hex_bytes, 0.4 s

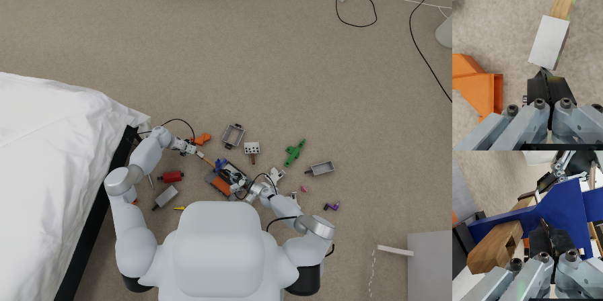R -22 1397 396, -82 18 54, 5 -93 38, 0. L -162 1428 506, 50 87 5, -33 24 -91, 0. Camera 1495, 0 94 34, 100 0 0

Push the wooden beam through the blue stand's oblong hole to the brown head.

7FB7FE800800800800FFF96687487B8058117F8FEC
